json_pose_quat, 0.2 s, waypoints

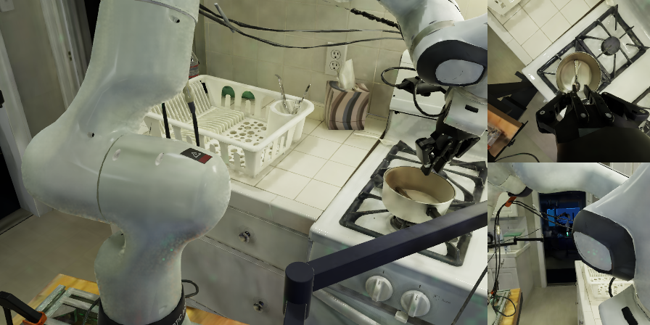R 479 -404 150, 25 15 -96, 58 -82 2, 22. Camera -368 -266 628, 81 26 -52, 30 -95 0
{"arm": {"position": [0.479, -0.404, 0.150], "rotation": [0.036, -0.943, -0.300, -0.142], "gripper": 0.022}}

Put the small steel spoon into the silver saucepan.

{"arm": {"position": [0.476, -0.398, 0.154], "rotation": [0.045, -0.945, -0.291, -0.140], "gripper": 0.021}}
